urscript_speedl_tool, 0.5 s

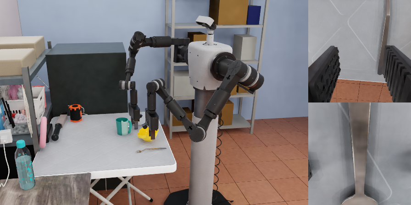R -134 842 1859, 0 100 0, 32 0 -95, 80. L -12 743 1498, 1 100 -1, -24 1 97, 35. Camera 861, 0 34 94, 100 0 0

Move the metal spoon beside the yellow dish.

speedl(in_tool([-0.001, 0.002, 0.010, 0.00, 0.00, 0.00]), a=5) # right
rq_move(0) # right
speedl(in_tool([0.000, 0.000, 0.000, 0.00, 0.00, 0.00]), a=5) # left
rq_move(143) # left
